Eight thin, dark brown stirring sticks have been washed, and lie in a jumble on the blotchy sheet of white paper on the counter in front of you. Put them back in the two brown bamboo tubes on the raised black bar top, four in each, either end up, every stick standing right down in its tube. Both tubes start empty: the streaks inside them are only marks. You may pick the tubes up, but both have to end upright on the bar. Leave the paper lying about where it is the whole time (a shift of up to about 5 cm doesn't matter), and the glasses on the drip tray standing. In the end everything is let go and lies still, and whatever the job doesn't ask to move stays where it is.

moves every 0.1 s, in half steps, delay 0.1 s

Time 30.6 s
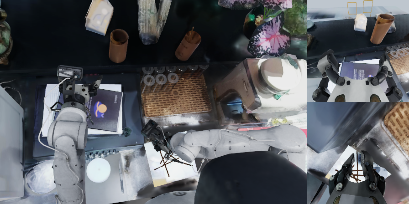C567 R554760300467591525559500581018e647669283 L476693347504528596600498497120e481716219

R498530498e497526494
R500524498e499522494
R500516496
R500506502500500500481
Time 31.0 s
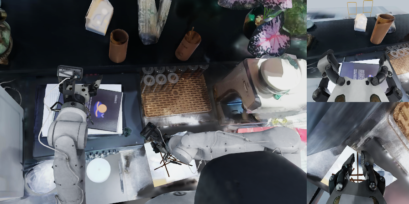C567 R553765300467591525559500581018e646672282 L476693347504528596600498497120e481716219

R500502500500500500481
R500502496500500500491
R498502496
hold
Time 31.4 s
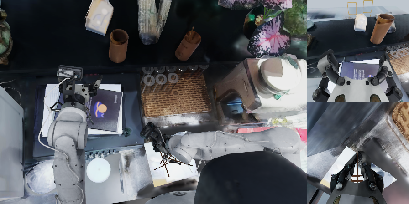C567 R553765300467591525559499581003e646673282 L476693347504528596600498497120e481716219

hold
R502490498
R500478498
R500446502
R497422506
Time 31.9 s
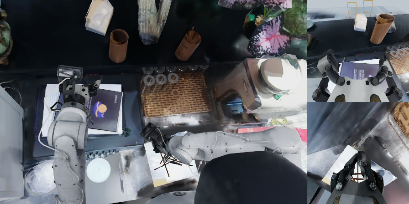C567 R554762299467591524559500581003e647671283 L476693347504528596600498497120e481716219

R495398509
R497386510
R495424511
R495468509e509498495
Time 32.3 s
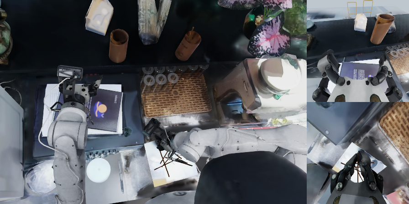C567 R553743299467591525559500581003e650664283 L476693347504528596600498497120e481716219

R500494504e505510494
R500496502
R500496504
R500496504
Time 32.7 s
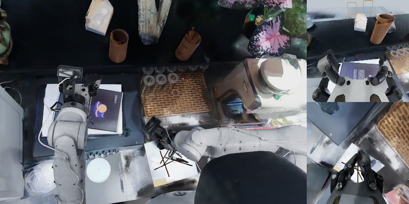C567 R553743299467591525559499581003e652663282 L476693347504528596600498497120e481716219

R500498504
hold
R501474512506504505498
R504452523511506509498
R506416539521510514498
R511394549526514517498
R509382559528514519498
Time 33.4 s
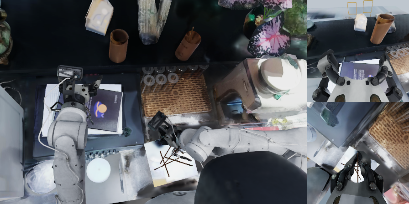C567 R554728306461584538565495576003e657660279 L476693347504528596600498497120e481716219

R511384562526512519498e540490468
R513386564526512519498e534496470
R515392564524512519498
R514394568524512517498
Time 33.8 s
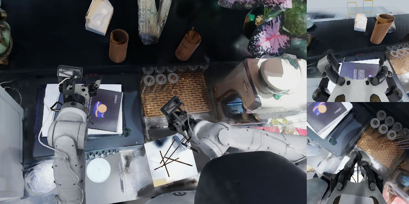C567 R557706319455570556572491569003e663657273 L476693347504528596600498497120e481716219

R514392572524514517498
R516396576522514517498
R519398579522512517498
R521402583524512517498e505506494
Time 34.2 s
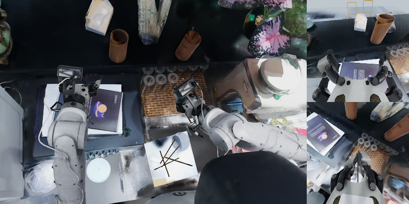C567 R559685334453554570579489561003e666655271 L476693347504528596600498497120e481716219

R521404585524514517498e500510500
R520414589522514519498
R520414591522512519498
R524422595522512517498
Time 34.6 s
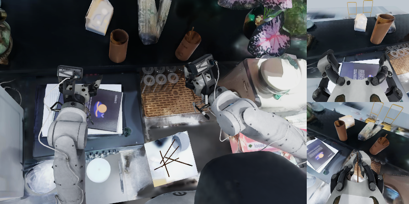C567 R563666353455535582585490551003e665656272 L476693347504528596600498497120e481716219

R523426599524514517498
R522438605524514519498
R522444607522514519498
R527458614522514517498
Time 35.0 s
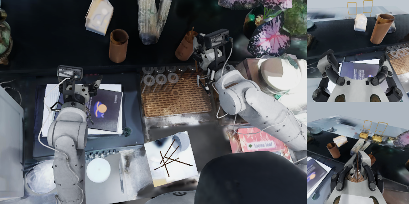C567 R567653371459516590590493543003e661657275 L476693347504528596600498497120e481716219

R527464616524514519498e450540533
R526484606520514516498e448544530
R520498593516512516498
R514504570511508511498
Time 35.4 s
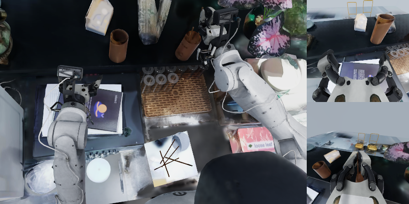C567 R573645395467493594595498533003e652663282 L476693347504528596600498497120e481716219

R512508552507506507498
R509506531506504505498
R504506519
R499504508
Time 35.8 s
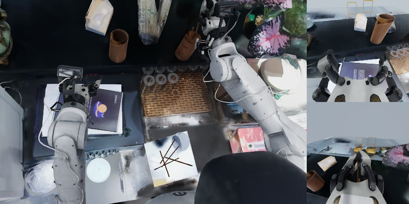C567 R574645402470488595595501530003e647665284 L476693347504528596600498497120e481716219

hold
hold
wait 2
R500518498
R500534496
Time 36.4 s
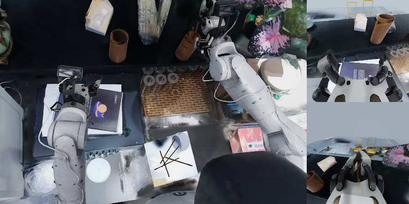C567 R574646403471487595595501530003e646667284 L476693347504528596600498497120e481716219

R503562492
R505576491
R505586491
R503584490
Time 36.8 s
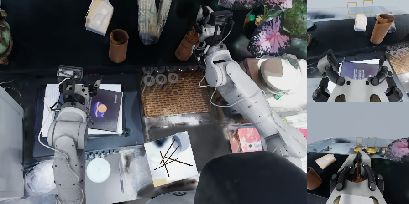C567 R575656401470487595595501530003e647671283 L476693347504528596600498497120e481716219

R503576490
R503568492
R503550494e497528490
R502538496e497524492
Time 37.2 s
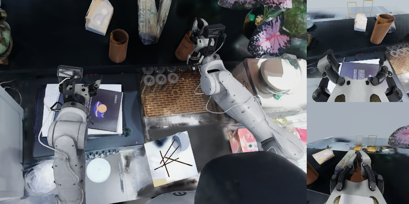C567 R575669400470487595595500530003e648676280 L476693347504528596600498497120e481716219

R500522496
R502514498
R500506500502500500517
R500504500502500500517
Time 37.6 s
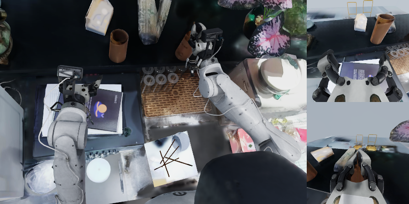C567 R576673399470488595595501530004e647679279 L476693347504528596600498497120e481716219

R500504500500500500514
hold
hold
hold
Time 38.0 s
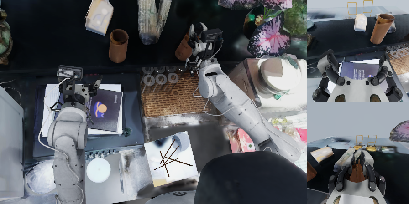C567 R576674399470487595595500530019e648678279 L476693347504528596600498497120e481716219

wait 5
R501494494490500497500
R501490488481498494500
R505476474469494488500
R508476463459490485500
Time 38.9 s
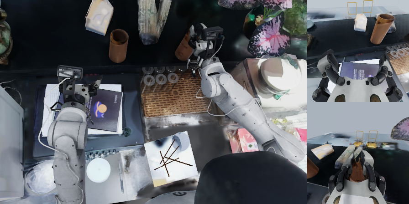C567 R576674397469500595595501531019e650675279 L476693347504528596600498497120e481716219

R509470455460486483500
R508476451460484481500
R508484445460480479500
R508486443460478479500
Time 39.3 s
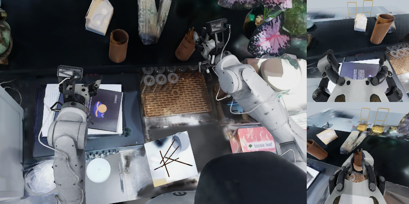C567 R577673385460538583590500543019e657663278 L476693347504528596600498497120e481716219

R511490441464476480500
R509494439466472478500
R507504434468470476500
R506506432469468474500e489480511
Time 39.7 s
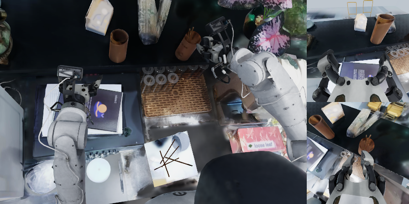C567 R579674371454565560579499561019e659655278 L476693347504528596600498497120e481716219

R500510428471464473500e485482512
R496510427475462475500
R497516423479458473500
R497522419481456472500
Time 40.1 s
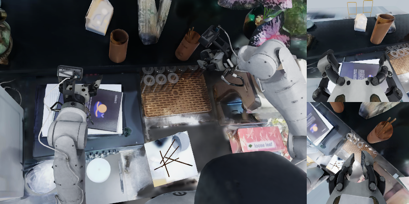C567 R580677355456584532558499581019e656651280 L476693347504528596600498497120e481716219

R493526417485454470500
R491528415487450470500e492458503
R488534410489446471500e496438496
R496534413495446469500
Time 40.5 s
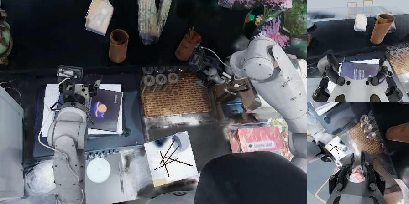C567 R578684337467594509525500597019e654645281 L476693347504528596600498497120e481716219

R494540409499444470500
R490542406499442472500
R488546406501438474500
R488548406505436476500
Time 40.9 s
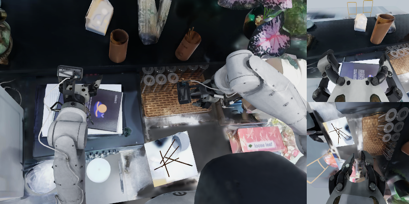C567 R577691321483599499488499599019e653638280 L476693347504528596600498497120e481716219

R486552406506436481500
R486554406508434483500e487486505
R484560406508432485500e485488506
R486560408508432487500
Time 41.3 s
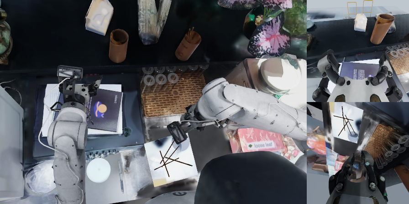C567 R574703301498600501439498579019e650637282 L476693347504528596600498497120e481716219

R486564410507432491500
R486570410507430493500
R488572410505428494500e468480513
R490574410502428496500e449430506
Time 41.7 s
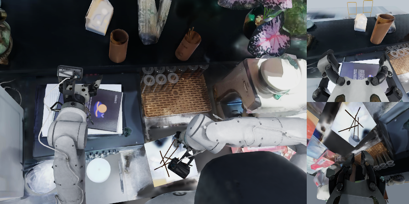C567 R570716285500600507409497541019e645638285 L476693347504528596600498497120e481716219

R507576422507428493500
R515582423505428492500
R514576431500438496500
R517570440498448498500
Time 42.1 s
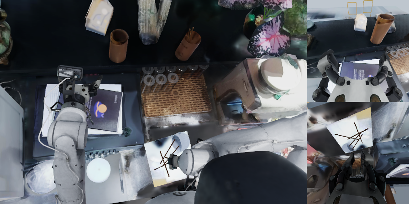C567 R570730273498599512400498497019e638632287 L476693347504528596600498497120e481716219

R517554456498462498500e473510511
R516544466496472496500e471498509
R512526485500482498500
R507516491500490498500
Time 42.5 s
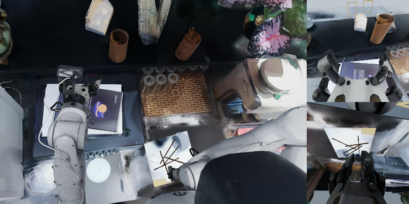C567 R572740266495599511405499470019e632634289 L476693347504528596600498497120e481716219

R505508492e480480500
R503502494e482478498
R504498502
hold
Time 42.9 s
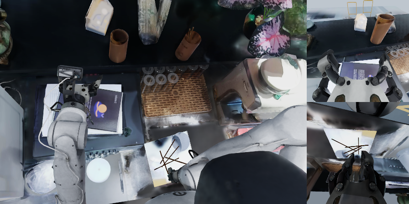C567 R572741265496599510405499468019e629633289 L476693347504528596600498497120e481716219

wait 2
R502530498
R500560498498500502500
R501558494
R503560492e447508510
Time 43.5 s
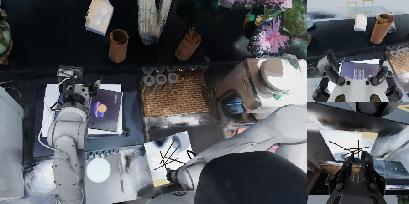C567 R572749265495599510405498468019e626637291 L476693347504528596600498497120e481716219

R500568496e432508511
R508556503500500498500
R504538500
R500532500e470508503
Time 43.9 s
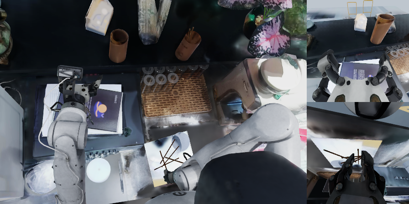C567 R572759264494599509405498469019e618640293 L476693347504528596600498497120e481716219

R500524500e466500500
R504514500
R502506500500500498480
R500502500500500500480
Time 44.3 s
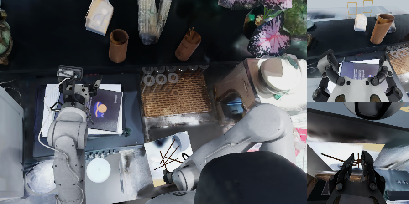C567 R572763264495599509405498469010e614641293 L476693347504528596600498497120e481716219

R498502500500500500490
hold
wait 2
R500488500
R500476500
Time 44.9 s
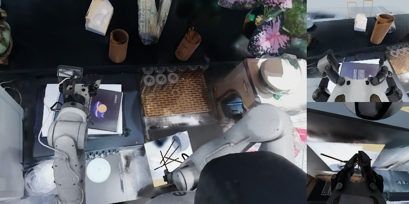C567 R572762264495599509405498469003e614639292 L476693347504528596600498497120e481716219

R500448502
R498426502e512422481
R496402504e520398468
R495390506
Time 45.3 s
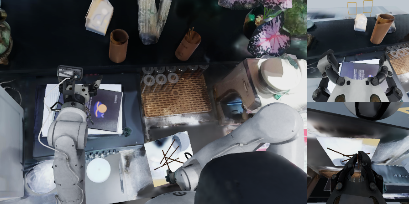C567 R573751263496600508405498469003e617631290 L476693347504528596600498497120e481716219

R497430508
R495476508
hold
hold
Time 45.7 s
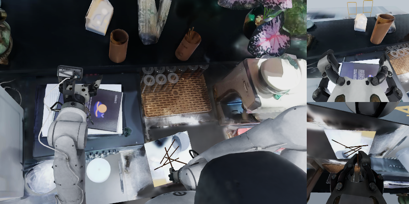C567 R572740264495599509405498469003e622619285 L476693347504528596600498497120e481716219

hold
R492482519497510508498
R486464539494520515498
R475438576493538525498
R473420596490548533498e607466444
R476410606492554537498e608476436
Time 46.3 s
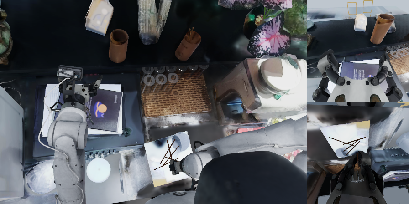C567 R569732272483599504402484487003e635616280 L476693347504528596600498497120e481716219

R484408603492554535498
R492406592490554535498
R498406588492552535498
R502406589492552535498
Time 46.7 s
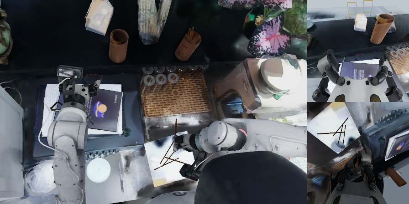C567 R566714291461592507412461525003e654615268 L476693347504528596600498497120e481716219

R504406591490552537498
R505406595490552537498
R507408599490554535498
R509410602490552535498
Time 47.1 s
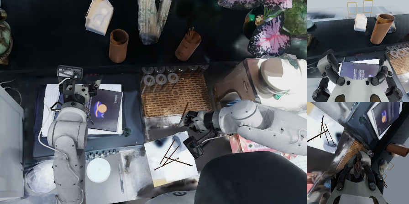C567 R566694310442579520445444562003e666619259 L476693347504528596600498497120e481716219

R508412604490552535498e519522490
R510416606490552535498e512520499
R508420606490550535498
R510424606490550535498
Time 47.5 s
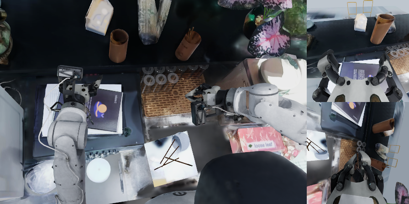C567 R567676331434565538487441579003e668621258 L476693347504528596600498497120e481716219

R512428606488550535498
R512436606488550535498
R512440608488552533498e483508530
R510448606488550533498e478512536
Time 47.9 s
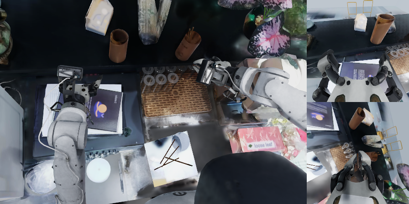C567 R570662353437552558532450580003e665621262 L476693347504528596600498497120e481716219

R508450604488548535498
R511460602488550535498
R511464602488550535498
R511476598488548533498
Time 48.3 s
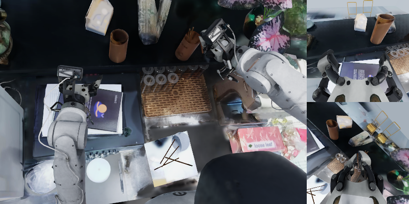C567 R572653372447543573566467567003e659622269 L476693347504528596600498497120e481716219

R511480598488548533498e450522553
R507490583489542529498e452526549
R504500569489536527498
R502504551492528519498
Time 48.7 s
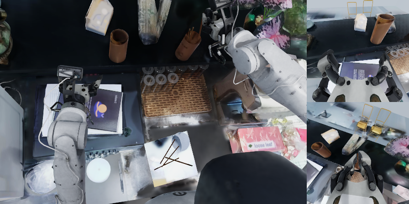C567 R574649392466540585591492540003e649624278 L476693347504528596600498497120e481716219

R502502538496520516498
R502502522497512510498
R501504512497508506498
R499502506
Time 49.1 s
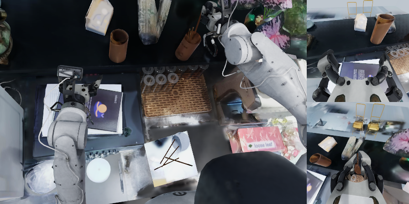C567 R575650397472540588595500530003e644626281 L476693347504528596600498497120e481716219

hold
hold
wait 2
R500516498
R503532494
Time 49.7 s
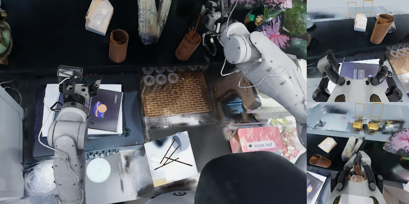C567 R574650398472539588595500530003e644627282 L476693347504528596600498497120e481716219

R505558491
R505572491
R505582491
R505582491
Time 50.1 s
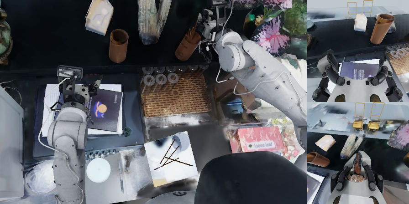C567 R575660396472539588595500530003e646631282 L476693347504528596600498497120e481716219

R505574491e514542504
R505564492e512540503
R503546494
R503534494
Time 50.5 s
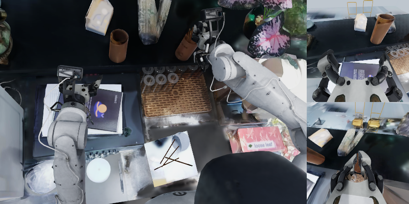C567 R575674395472540588595500530003e648638283 L476693347504528596600498497120e481716219

R502518496
R502514498
R502506500500500498517
R502504500500500498518
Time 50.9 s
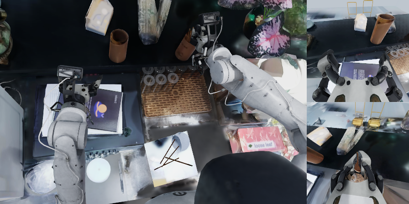C567 R575677394472539588595500530005e649639283 L476693347504528596600498497120e481716219

R502502500500500498514
hold
hold
hold
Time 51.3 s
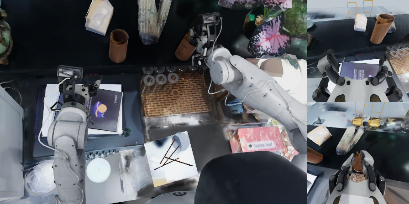C567 R575677394472540588595500530019e649639283 L476693347504528596600498497120e481716219

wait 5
R506490483492504503500
R512480467481508504500
R518472434469516505500
R523474404457522507500
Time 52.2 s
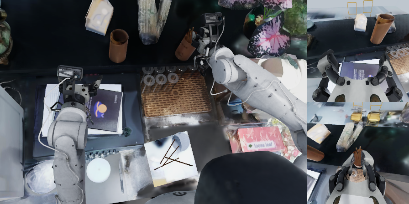C567 R579676387479552583597504522019e651635281 L476693347504528596600498497120e481716219

R519488385455520509500
R519502383455520507500
R514526379453522507500
R507534380455522507500e503446472
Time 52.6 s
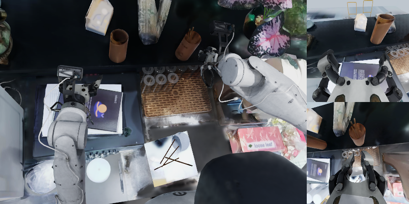C567 R583677366487574566599513504019e654628276 L476693347504528596600498497120e481716219

R501552381453520507500
R508556390455522503500
R506566396458522501500e466430476
R501576400458522501500e467454488
